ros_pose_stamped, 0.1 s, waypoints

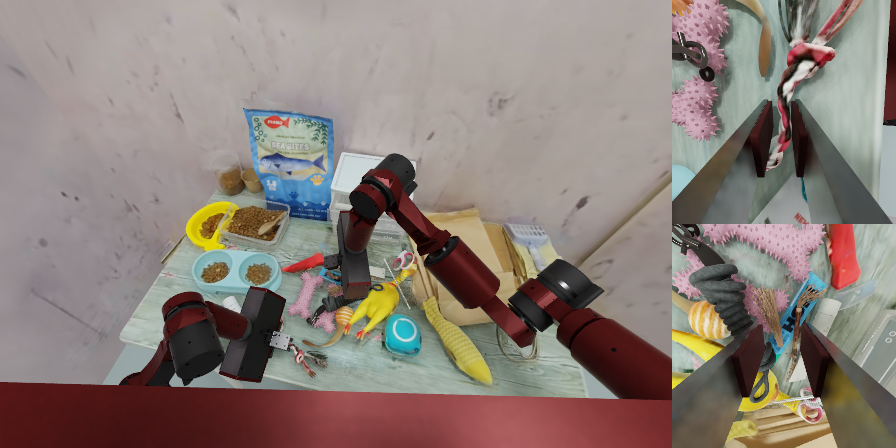R 459 -1 79, 12 10 -99, 99 11 13, 30. L 321 132 20, 14 -36 -92, -95 22 -23, 14. Base. Head 0 52. Camera 96 3 725, 62 3 -78, 3 -100 -1
right_pose: {position: {x: 0.4588, y: -0.0005, z: 0.0794}, orientation: {x: 0.662, y: 0.745, z: 0.078, w: 0.009}}
right_gripper: {position: 0.0296}
left_pose: {position: {x: 0.3213, y: 0.1323, z: 0.0197}, orientation: {x: 0.596, y: -0.778, z: 0.189, w: 0.055}}
left_gripper: {position: 0.0141}
base: {forward: 0.0000, left: 0.0000, turn_left: 0.000}
head: {pan: 0.000, tilt: 0.906}

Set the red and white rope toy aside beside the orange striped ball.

right_pose: {position: {x: 0.4611, y: -0.0013, z: 0.0789}, orientation: {x: 0.662, y: 0.745, z: 0.077, w: 0.005}}
right_gripper: {position: 0.0246}
left_pose: {position: {x: 0.3209, y: 0.1328, z: 0.0195}, orientation: {x: 0.596, y: -0.780, z: 0.183, w: 0.053}}
left_gripper: {position: 0.0284}
head: {pan: 0.000, tilt: 0.901}
